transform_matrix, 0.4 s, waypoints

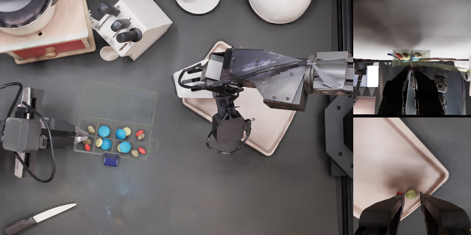R 100 -119 19, 0 1 -100, -20 98 1, 21. L -4 114 37, -9 -90 -44, 99 -10 0, 0. Camera -2 19 702, 4 -12 -99, -1 -99 12
right matrix: -0.979 -0.204 0.000 0.100 -0.204 0.979 0.008 -0.119 -0.002 0.008 -1.000 0.019; gripper: 0.021
left matrix: 0.042 0.995 -0.091 -0.004 0.434 -0.100 -0.895 0.114 -0.900 -0.002 -0.436 0.037; gripper: 0.000

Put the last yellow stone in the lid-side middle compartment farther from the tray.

right matrix: -0.982 -0.189 -0.010 0.100 -0.189 0.982 -0.030 -0.129 0.015 -0.027 -1.000 0.003
left matrix: 0.040 0.995 -0.088 -0.003 0.465 -0.096 -0.880 0.123 -0.884 -0.006 -0.467 0.027
